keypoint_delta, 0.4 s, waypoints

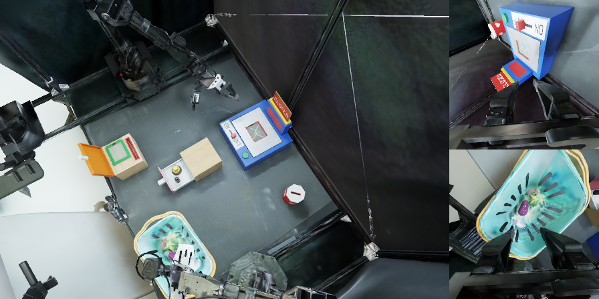R -133 1044 -60, -21 97 13, 16 -10 98, 55. L 47 1036 528, 73 50 -46, -22 81 54, 34. Camera 1193, 0 95 30, 100 0 0

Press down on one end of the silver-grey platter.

R553491508443483543440452547 L524477446491524566503557565
